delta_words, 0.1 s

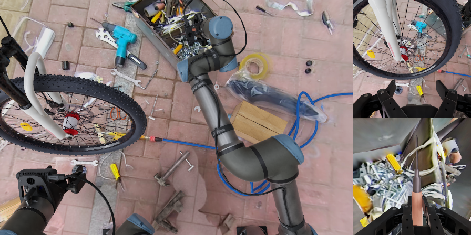R 85 1065 534, -24 88 41, -26 -46 85, 25. L -334 765 -56, -2 87 49, 100 2 1, 87. Camera 1199, 0 99 13, 100 0 0

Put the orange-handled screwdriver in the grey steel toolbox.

R left 7 down 107 near 12 tipnear 5 cw 1 tipright 3 close 24
